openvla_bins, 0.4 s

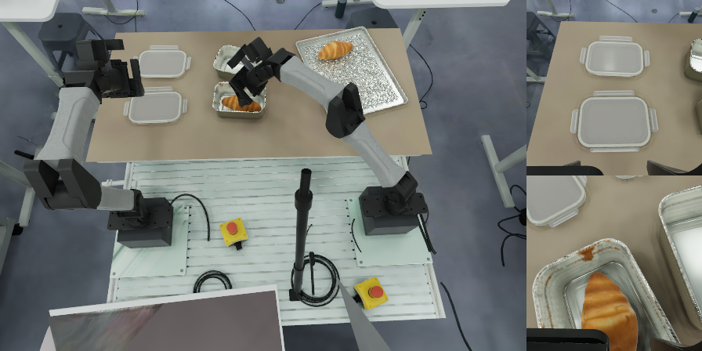R -58 -280 1139, -59 14 79, 46 -75 47, 74. L -403 -251 958, 0 -35 94, 100 -4 -1, 74. Camera 979, -1 -40 -92

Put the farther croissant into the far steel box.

150 100 99 128 135 160 255 128 128 128 128 128 128 255
